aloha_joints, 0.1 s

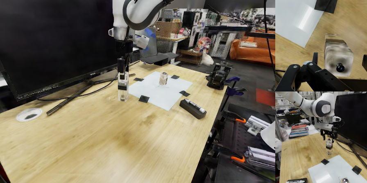R joints 1 31 13 -95 -8 125 -11, 664 138 140, -2 0 -100, -44 90 0, 80. Camera 281 606 416, 46 -72 -52, -82 -57 5
[0.011, 0.548, 0.228, -1.652, -0.141, 2.184, -0.187, 0.91]

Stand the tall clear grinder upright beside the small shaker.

[0.015, 0.573, 0.223, -1.655, -0.149, 2.231, -0.182, 0.91]
